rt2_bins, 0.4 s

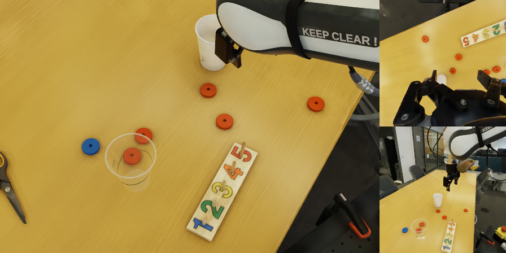R 441 6 267, 6 -18 -98, -10 98 -18, 85. Camera 47 397 872, 45 -29 -84, -55 -84 0

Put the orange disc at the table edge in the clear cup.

0 121 103 112 131 129 128 0
